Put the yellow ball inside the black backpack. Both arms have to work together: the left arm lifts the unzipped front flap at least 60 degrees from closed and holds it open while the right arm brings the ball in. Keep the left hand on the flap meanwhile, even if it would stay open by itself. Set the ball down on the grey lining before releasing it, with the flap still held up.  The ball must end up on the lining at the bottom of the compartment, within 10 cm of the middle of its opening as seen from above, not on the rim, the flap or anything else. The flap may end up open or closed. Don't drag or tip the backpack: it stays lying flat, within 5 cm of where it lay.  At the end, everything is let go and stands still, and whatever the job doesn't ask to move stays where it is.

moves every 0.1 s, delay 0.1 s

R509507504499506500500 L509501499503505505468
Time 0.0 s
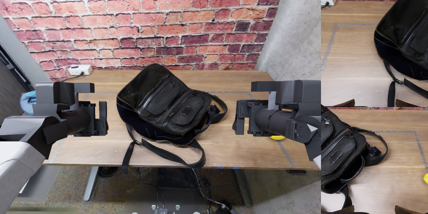C547 R570609329497569572600502502073 L448611333499565576600503498074

R518514509498512501500 L519502498505510510468
R528522515498520501500 L533507496508517517482
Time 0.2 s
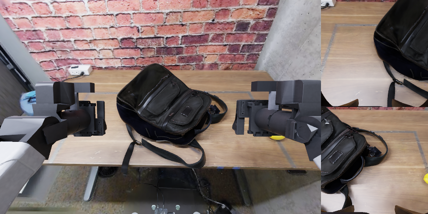C547 R570609329497569573600503501073 L449610333500564577600504496049

R538530519496528501500 L539515494509521524500
R545534523496534501500 L540522494510523530500
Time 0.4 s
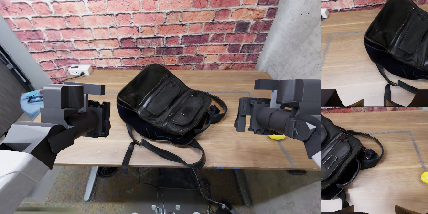C547 R574610332503568573600504493073 L458609332506559581598511485042

R550535524496538501500 L539521497512524534500
R554534525497541501500 L539520499514524536500
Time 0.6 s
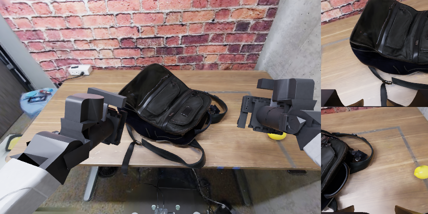C547 R580615336513570570597504477073 L468612330511556582593524471041

R556530526499543501500 L539519501516524536500
R556528525500543500500 L539519502517524537500
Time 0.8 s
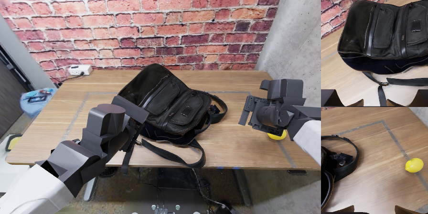C547 R588621340526573564591504459073 L478614329517552584582540459041

R555529522499543500500 L540521504516525537500
R555533519498543500500 L542523506516525538500
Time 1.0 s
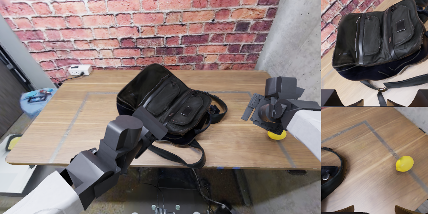C547 R597625345538573557581504441073 L487616328522547585567556451041

R555536517497543500500 L542525506516526538500
R553541510496543500500 L543526507517527538500
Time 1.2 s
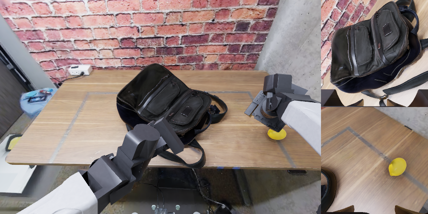C547 R606628351548572549567506426073 L496619327528545585550569447041

R551545505494542501500 L545525508518528537500
R546546499493538501500 L544525511517527535500
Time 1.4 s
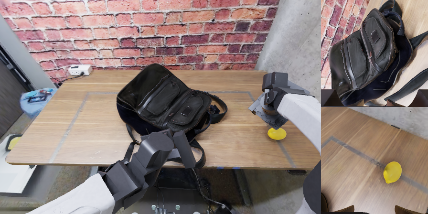C547 R615633356557572539551507414073 L505622327534543584529580447041

R541545495492534501500 L542525513516526532500
R533542488492528501500 L533524519514522528500
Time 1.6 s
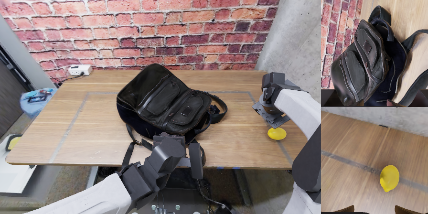C547 R623638359562573528534507406073 L513626329538542582509587451041

R527539486492523501500 L529522524513520524500
R519534483491517501500 L523519524509515517500
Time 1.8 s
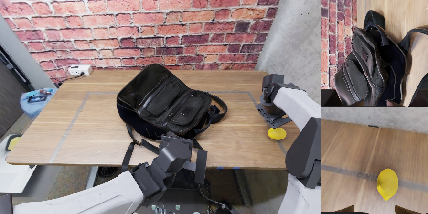C547 R629643360565573520521507403073 L518630331541542581493590457041

R515531484491513501500 L519514523506511511500
R506523485492508501500 L511506516504506506500
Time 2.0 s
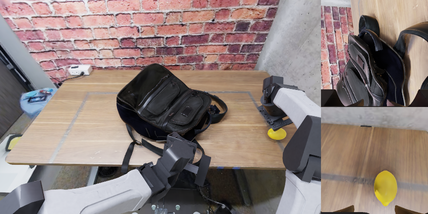C547 R633646360566574514514507401073 L521634334543543579482590461041

R500517487493504501500 L506502508503504503500
R498514488493502501500 L504504502501503502500
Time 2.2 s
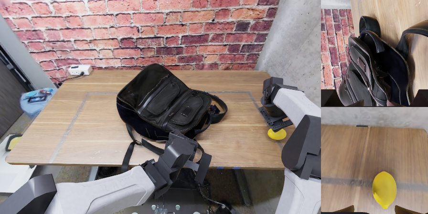C547 R634647359566574512510507401073 L522633336544542580480591463041

R498514489493502501500 L502508501500503503500
R499514488493502501500 L501509500499502503500
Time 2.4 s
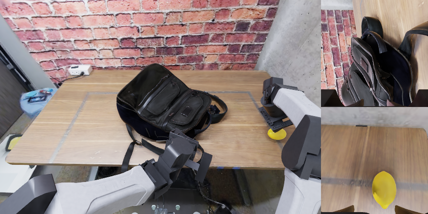C547 R634647359566574512510507401073 L523632337545540580481592465041

R499513488493501501500 L501510500499502503500
R499513489493501501500 L500511500499502504500
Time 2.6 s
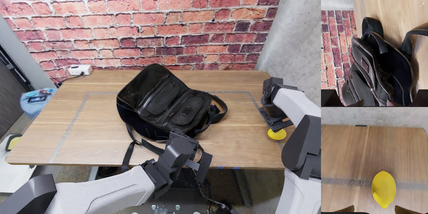C547 R634647359566574512509507401073 L523632337545540580481592465041

R499513489493501501500 L500511500499502504500
R499514489493501501500 L500511500498502504500
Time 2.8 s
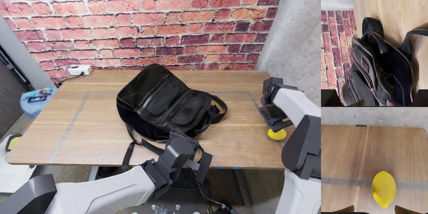C547 R634647359566574512509507401073 L523632337545540580480592465041

R499513489493501501500 L500511500498502503500
R499513489493501501500 L500511500498502503500
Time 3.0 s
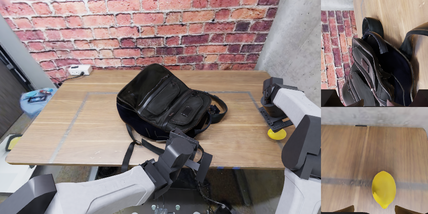C547 R634647359566574512509507401073 L523632337545540580480592465041

R499513489493501501500 L500511500498502503500
R499513489493501501500 L499511500498501503500
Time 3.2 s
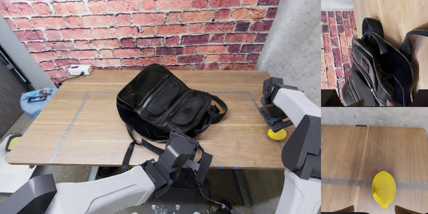C547 R634647359566574512509507401073 L523632337545540580480592465041

R499513489493501501500 L499511500498501504500
R499513490493501501500 L499511500498501504500
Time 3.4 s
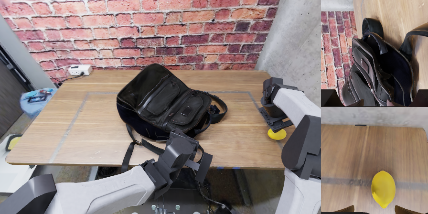C547 R634648358566574511509506401073 L523632337546540580480592465041

R499512492494501500500 L499511500498501504500
R500508495496501500500 L499511500498501503500
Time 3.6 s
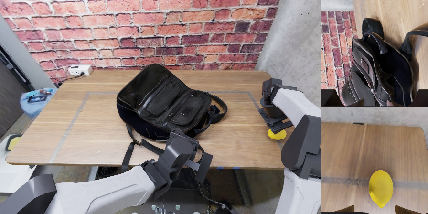C547 R633649357566575508509503400073 L523632337546540580480592465041

R500504498 L500511500498501503500
R501502499 L499511500498501503500
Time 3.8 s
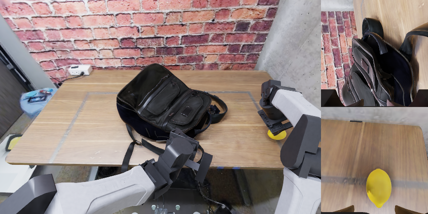C547 R633650356566575507508501400073 L523632337546540580480592465041

R501502500 L499511500498501503500
R501503499 L499511500498501503500
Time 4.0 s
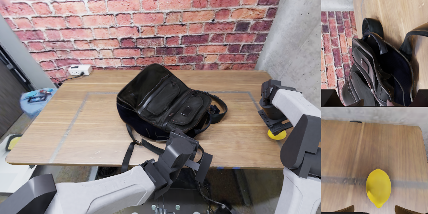C547 R633650356566575507508501400073 L523632337546540580480592465041

R500503500 L499511500498501503500
R500503500 L499511500498501503500
R500503500 L499511500499501503500
R501503500 L498509500499501503500
